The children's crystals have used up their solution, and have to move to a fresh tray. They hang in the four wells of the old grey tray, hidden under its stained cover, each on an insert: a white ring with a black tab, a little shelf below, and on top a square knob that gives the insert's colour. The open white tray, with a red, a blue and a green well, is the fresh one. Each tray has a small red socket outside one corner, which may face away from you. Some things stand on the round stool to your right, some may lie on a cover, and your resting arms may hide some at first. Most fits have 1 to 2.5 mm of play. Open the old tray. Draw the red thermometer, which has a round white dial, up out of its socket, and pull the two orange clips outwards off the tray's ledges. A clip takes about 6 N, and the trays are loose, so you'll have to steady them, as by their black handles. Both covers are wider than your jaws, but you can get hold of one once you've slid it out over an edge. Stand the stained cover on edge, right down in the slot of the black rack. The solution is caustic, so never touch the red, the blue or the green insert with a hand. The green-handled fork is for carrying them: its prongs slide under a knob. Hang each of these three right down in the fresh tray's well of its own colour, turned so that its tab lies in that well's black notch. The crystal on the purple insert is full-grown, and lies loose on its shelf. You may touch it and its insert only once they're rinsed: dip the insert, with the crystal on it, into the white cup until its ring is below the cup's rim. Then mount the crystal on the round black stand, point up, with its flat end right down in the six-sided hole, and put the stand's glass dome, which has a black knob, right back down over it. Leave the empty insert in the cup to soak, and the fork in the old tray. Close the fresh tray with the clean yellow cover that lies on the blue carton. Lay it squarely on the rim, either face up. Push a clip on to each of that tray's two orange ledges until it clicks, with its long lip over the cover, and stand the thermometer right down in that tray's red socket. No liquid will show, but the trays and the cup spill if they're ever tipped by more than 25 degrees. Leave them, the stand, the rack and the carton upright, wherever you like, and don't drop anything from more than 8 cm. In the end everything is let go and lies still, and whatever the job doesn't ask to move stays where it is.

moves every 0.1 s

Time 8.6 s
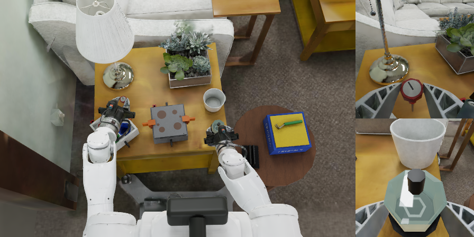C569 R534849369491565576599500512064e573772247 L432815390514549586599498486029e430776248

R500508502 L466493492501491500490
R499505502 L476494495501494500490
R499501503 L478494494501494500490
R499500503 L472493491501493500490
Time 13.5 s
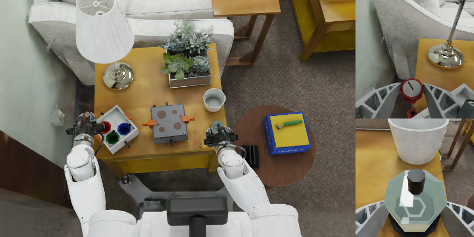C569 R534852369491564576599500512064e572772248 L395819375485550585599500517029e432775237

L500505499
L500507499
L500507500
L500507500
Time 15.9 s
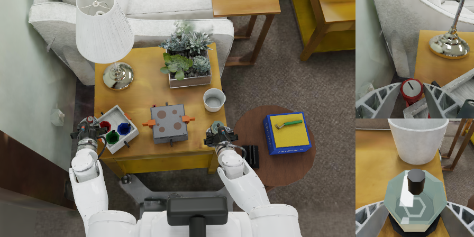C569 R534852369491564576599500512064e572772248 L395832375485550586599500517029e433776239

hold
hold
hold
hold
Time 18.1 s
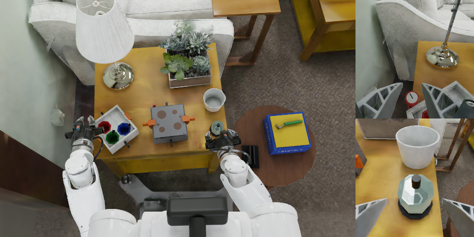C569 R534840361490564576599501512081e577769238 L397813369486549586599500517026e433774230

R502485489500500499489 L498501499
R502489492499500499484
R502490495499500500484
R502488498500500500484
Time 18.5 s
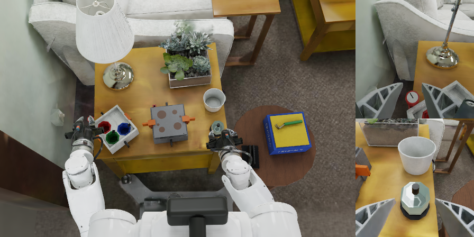C569 R535833360490563577599500512060e579767236 L397813369485549586599500517026e433774230

R501493496499500499484
R501494497499500500484
R501495498499500500484
R502497497499500499484
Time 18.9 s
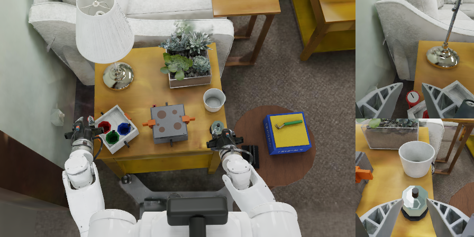C569 R535830360490563577599500513037e579767235 L396813369485550586599500517026e433774230

R501497497499501500487
R501498497499501500493
R501498498
R501499498
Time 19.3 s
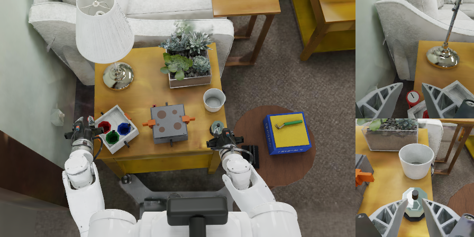C569 R535828360491563577599500512027e579767235 L396813369485550586599500517026e433774230

R501501498
R501503497
R501503497
R501503497
R501503497
R501503497
R501503498
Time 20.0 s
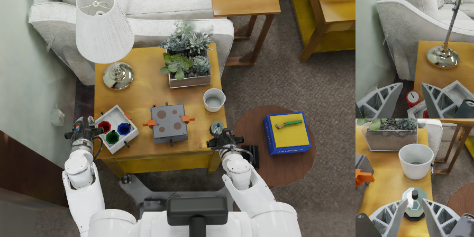C569 R535828359491564577599500512027e579767235 L396813369485550586599500517026e433774230

R501502499
R501502499
R501502499
R501502499
R501502499
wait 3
R496500501500499501500e500501502
R484496505501499504500e499503507
R466489510502499508500e496505514
R450482515504499511500e494508521
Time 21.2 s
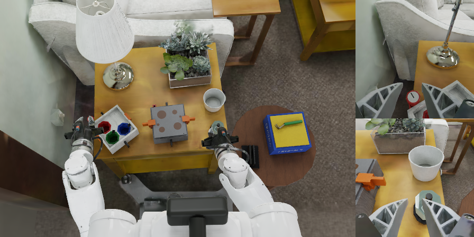C569 R526826361485562577599508513027e578768238 L396813369485550586599500517026e433774230

R437475519505498514500e492509528
R426470519504497516500e490510534
R419464517503496518500e488509540
R413462511502495518500e487507545
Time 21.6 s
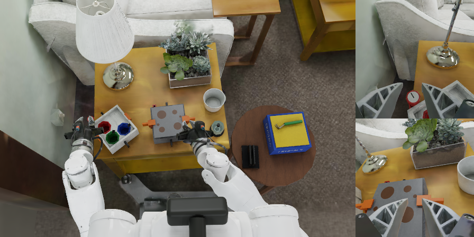C569 R495816365468555577594531517027e574771252 L396813369485550586599500517026e433774230

R413463504501495517500e487504550
R414466496499494515500e486500554
R420473488496493511500e485495557
R427481480495493507500e484490558
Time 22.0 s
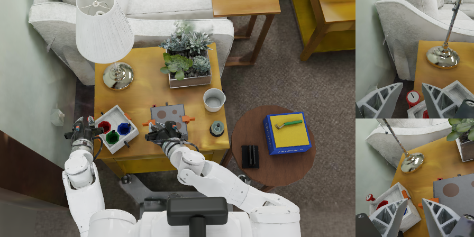C569 R462808358452553570584550520027e569771271 L396813369485550586599500517026e433774230

R440491475494493503500e484485557
R454503471493493498500e485480556
R473513473493494493500e485475554
R490522476494496488500e485471551
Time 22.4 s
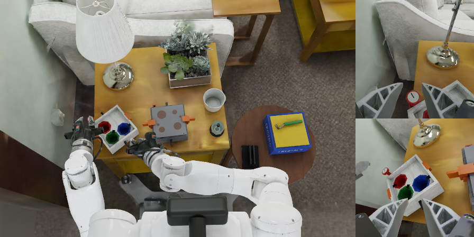C569 R447814343450565558585548520027e563763292 L396813369485550586599500517026e433774230

R509529484496499485500e485468547
R524531491497500482500e487466542
R539530501498502480500e488465537
R547524509500504481500e489465532
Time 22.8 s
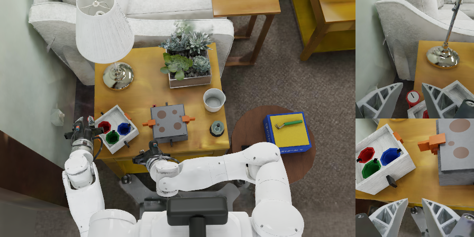C569 R460830337471580553596525515027e558751307 L396813369485550586599500517026e433774230

R551518514502505482500e491468527
R550512517503506484500e492471521
R544507517503505486500e493476516
R533503515503504490500e494482512
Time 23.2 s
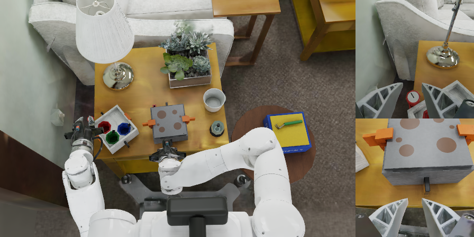C569 R480836342493583556600504507027e555741315 L396813369485550586599500517026e433774230

R519500511502502494500e496489507
R506498506e498495503
R500498502
hold
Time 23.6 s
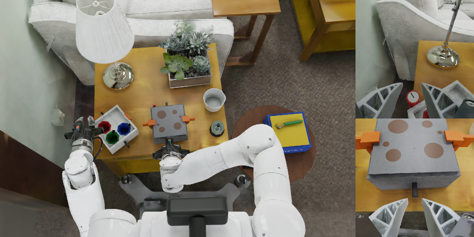C569 R483836344497582557600500506027e555739316 L396813369485550586599500517026e433774231

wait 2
L505499503500501499500e500501502
L518498512501505499500e499502507
L539494526503510498500e496503515
L559490537504515497500e494503523
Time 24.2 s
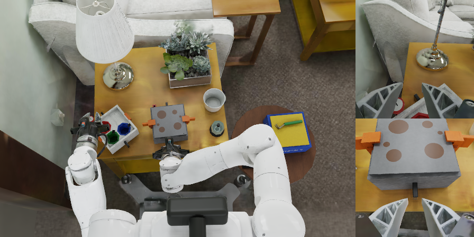C569 R483836344497582557600500506027e554739316 L407812375495548587600498507026e432774234

L576486543505520497500e491503530
L589482545505524498500e490502536
L599481541505528499500e488500542
L606479534505531500500e487497546
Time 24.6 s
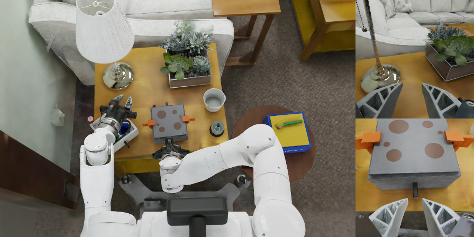C569 R483836344497582557600500506027e554739316 L438807390523543587597495477026e428775246

L605483523504532503500e486494548
L602487512503533506500e486489550
L591494500502533508500e485485550
L576502490500533511500e485480550
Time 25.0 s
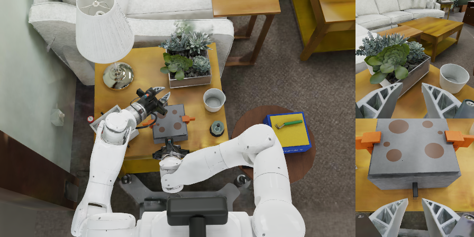C569 R483836344497582557600500506027e554739316 L479804394558543569576501436026e422771264

L557512483499532515500e484476548
L535519480498529517500e484472545
L512526478496526519500e484469541
L490530479495523520500e485467537
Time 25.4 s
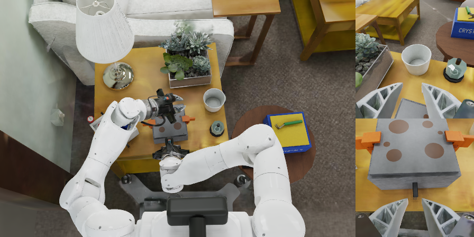C569 R483836344497582557600500506027e554739316 L496813384570560538541510409026e416761282

L470529483495519521500e485466532
L454527486494516522500e486466527
L444521489494513521500e487467523
L439515492494509519500e488468518
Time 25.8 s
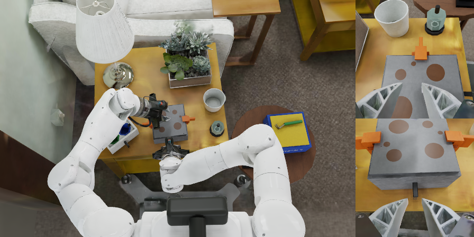C569 R483836344497582557600500506027e554739316 L477826375554583513513507401026e410747293

L437510494494507517500e490471514
L442506495494505515500e492475511
L450502497496503513500e493480508
L463499498497502509500e495485505
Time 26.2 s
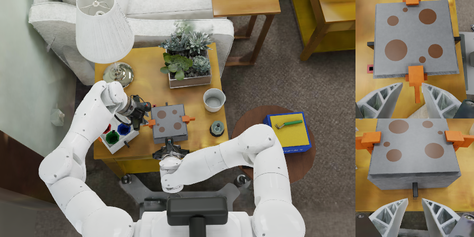C569 R483836344497582557600500506027e554739316 L458829372538592504506501400026e407738297

L477498500498501505500e497491503
L491498501e499496501
L498499501
hold
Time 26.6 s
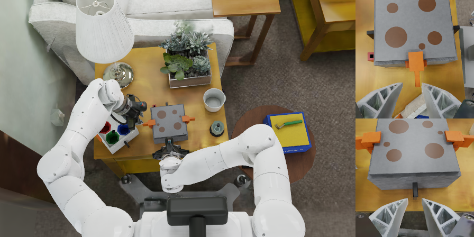C569 R483836344497582557600500506027e554739316 L452828372535594502505500400026e406737297

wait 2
R500508506500499500500 L502508498500498500500
R500514511500497500500 L504516496500496500500
R502514510 L505516494500497500500
R502512508500499500500 L506512495500498500500
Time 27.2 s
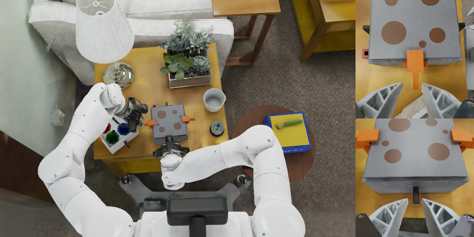C569 R482840347495582557600500509027e554740316 L453833371534594504510500400026e406738296

R501511507 L505510497500498500500
R501510506500499500500 L505510497
R500508505 L504508497500498499500
R500507504499498500500 L503506498
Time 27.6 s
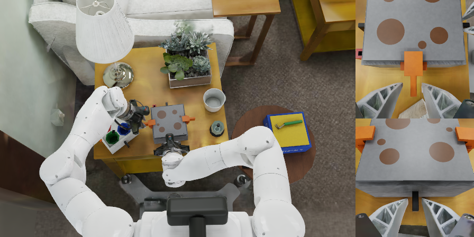C569 R482843350494582557599500511027e554740315 L454836370534594505512501401026e407740296

R500506503 L502506498
R502506503 L503505500
R502506503 L503505500
R501507502 L503506500
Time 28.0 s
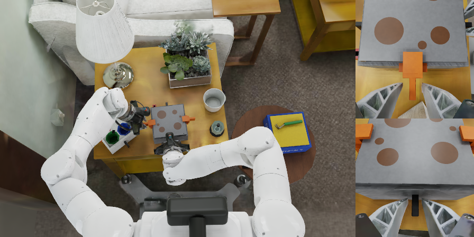C569 R482844351493582557599500511027e554741315 L455838370534594505513500401026e407741296

R500505501 L502505500
R500503499 L502503499
R500502499 L501502499
R500502499500500500474 L501502499499500500474
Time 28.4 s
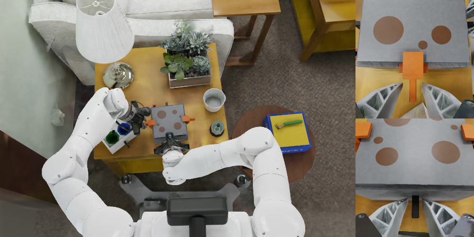C569 R482845352493582557599500511021e554741315 L455839370534594505513500401020e408741296

R500502499500500500474 L501501499499500500474
R500502499500500500487 L501500500500501500488
R500501499500500500493 L501500500500501500493
R500501499500500500492 L501500500500500500493
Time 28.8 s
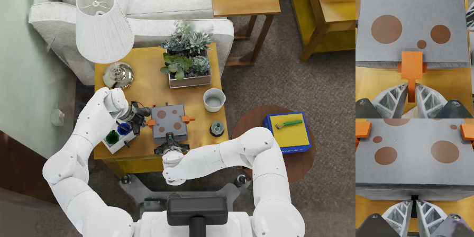C569 R482845352493582557599500511009e554741315 L455839370534594504512500401007e408741296

R500501499500500500492 L502500500500500500493
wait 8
L497500500
L494500499
L490500499
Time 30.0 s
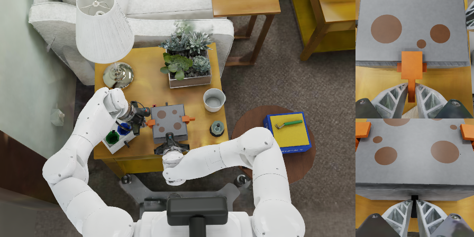C569 R482845352493582557599500511009e554741315 L454839370534594504512500401007e408741296

L487500499
L488500499
L487500499
L489500499
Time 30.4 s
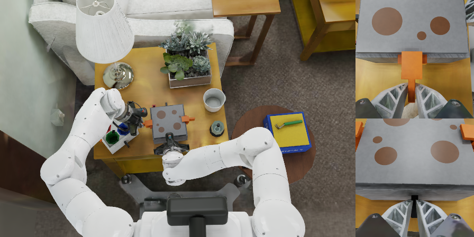C569 R482845352493582557599500511009e554741315 L451839369534594504512500401007e407741295

L490500499
L490500499
L490500499
L493500499
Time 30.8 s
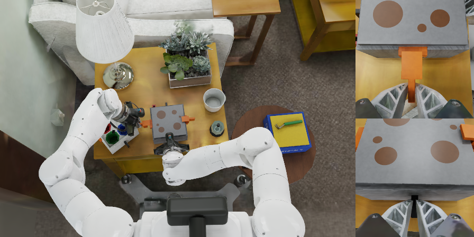C569 R482845352493582557599500511009e554741315 L449839369534594504512500401007e406740295

L496500499
L497500499
L497500499
L497500499
L498500499
L498500499
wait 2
L499484499
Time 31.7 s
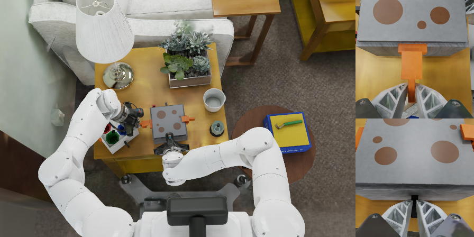C569 R482845352493582557599500511009e554741315 L448838368534594503512499401007e405740294

L499469499
L500461504
L501461505
L502476506
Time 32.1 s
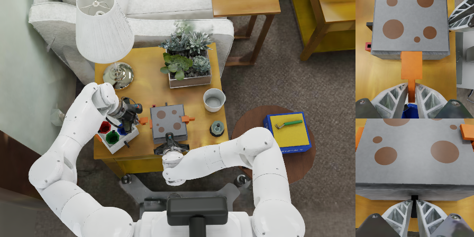C569 R482845352493582557599500511009e554741315 L448825368534594503512499401007e401735293

L502490507
L502500489
L501503472
L499505464
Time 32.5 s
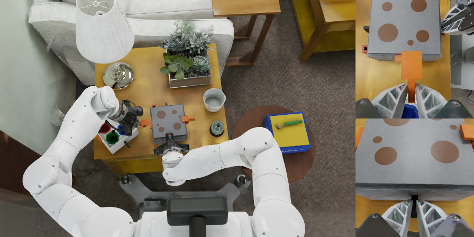C569 R482845352493582557599500511009e554741315 L449824363534594504512500401007e398735289

L499516469
L500525474
L500525478
L500528484
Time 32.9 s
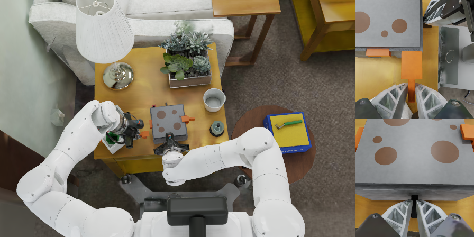C569 R482845352493582557599500511009e554741315 L449833354534594504512500401007e394736283

L500531490
L500531491
L500524492
L500519496
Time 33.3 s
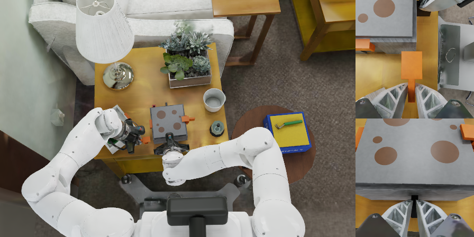C569 R482845352493582557599500511009e554741315 L449843351534594504512500401008e396740282

L500516498
L500514498
L499512498
L499510499
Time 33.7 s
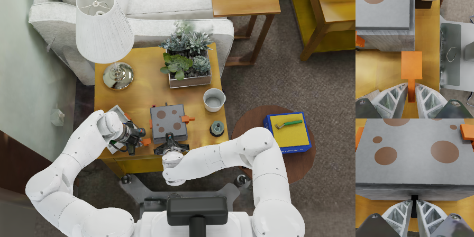C569 R482845352493582557599500511009e554741315 L450847351534594504512500401008e398742283

L499509500
L500509500
L500509499
L500508499
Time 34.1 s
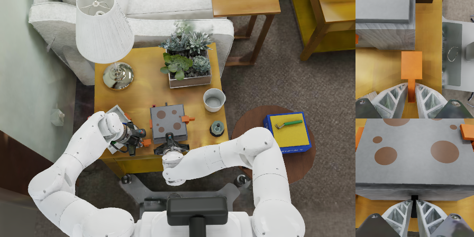C569 R482845352493582557599500511009e554741315 L450850351534594504512500401008e399743283

L499505499
L499503500
hold
hold
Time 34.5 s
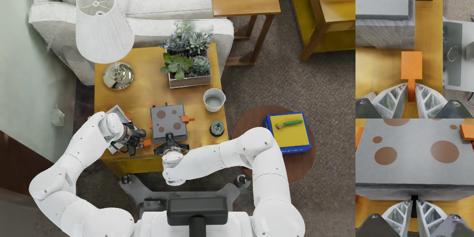C569 R482845352493582557599500511009e554741315 L449851351534594504512500401008e399743283

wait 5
L500500500500500500519
L500500500500500500519
L500500500500500500514
hold
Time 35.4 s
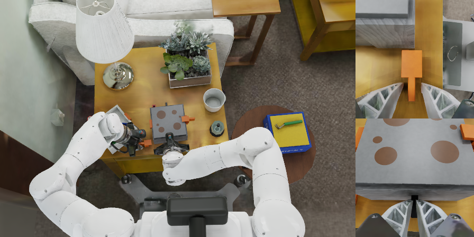C569 R482845352493582557599500511009e554741315 L449851351534594504512500401025e399743283

hold
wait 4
L495487499
L491475499
L494463503
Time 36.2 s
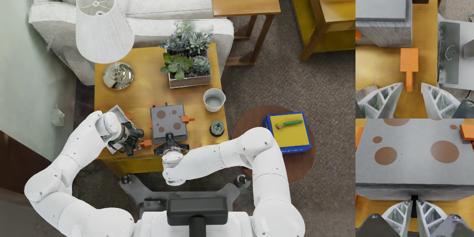C569 R482845352493582557599500511009e554741315 L447846350534594503512499401025e396740282

L501458506502500499500
L510455509502500497500
L515454510501500497500
L524460513501500497500
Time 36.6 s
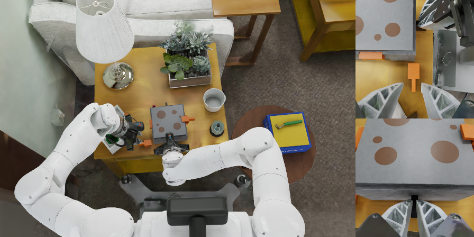C569 R482845352493582557599500511009e554741315 L451831352536593504512499401025e393735281

L529467516502500497500
L534479516501500497500
L535487516501501497500
L533492515501501497500
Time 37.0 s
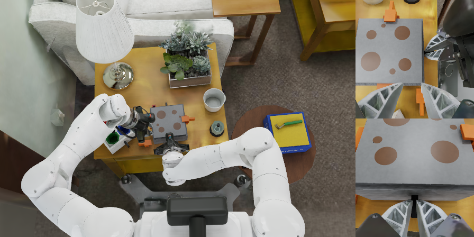C569 R482845352493582557599500511009e554741315 L465822358541591505512500401025e398736287

L531495515500500497500
L533498516
L533498515500500498500
L533498514501500498500
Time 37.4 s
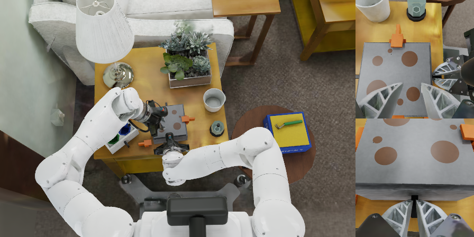C569 R482845352493582557599500511009e554741315 L476821363543590505512500401025e404739294

L532499516501500498500
L534499515500500497500
L534501516
L531504514500500498500
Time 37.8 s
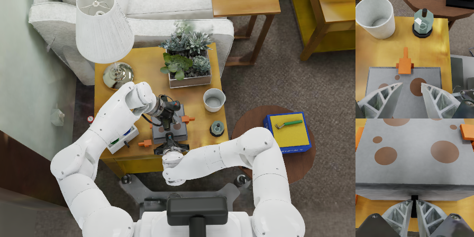C569 R482845352493582557599500511009e554741315 L491822370546589505512500401025e414742301

L526504512501500498500
L519503510
L510501505
L507504504500500499500
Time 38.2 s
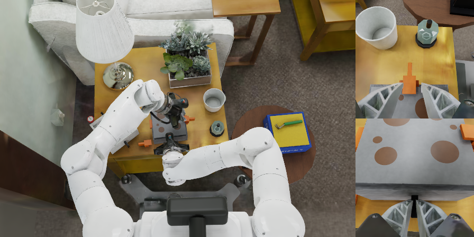C569 R482845352493582557599500511009e554741315 L497823373548588506512500401025e420743303

L507507504
L508508503
L506507501
L504507501500500499500
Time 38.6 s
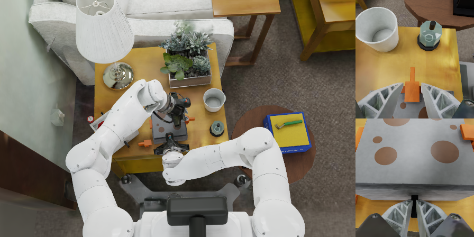C569 R482845352493582557599500511009e554741315 L500826375548587506512501401025e423744305

L504507501
L505507501
L506505502
L503503501
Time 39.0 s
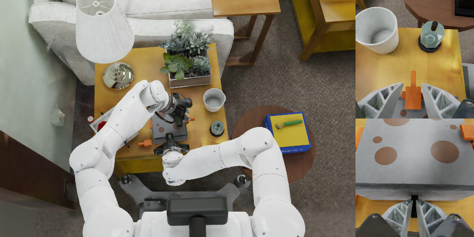C569 R482845352493582557599500511009e554741315 L502828375549587506512500401025e426745305

hold
hold
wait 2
L504508500
L508514500
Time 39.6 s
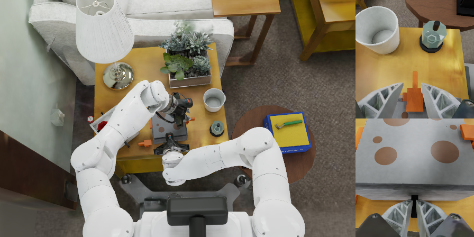C569 R482845352493582557599500511009e554741315 L503830376549587507512501401025e427746305

L508514498
L507512498
L506511499
L506510499499500499500
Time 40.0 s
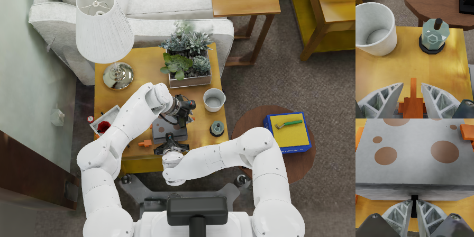C569 R482845352493582557599500511009e554741315 L506834376549587507512501401025e431747306

L504508499
L502506499
L503505499
L504506499
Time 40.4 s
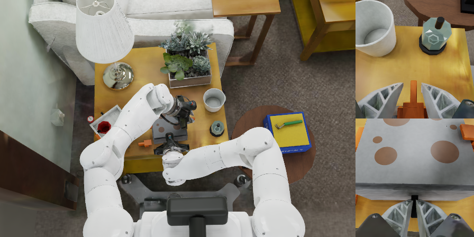C569 R482845352493582557599500511009e554741315 L507837376550587506512500401025e433748306

L504507499
L503505499
L501503499
hold
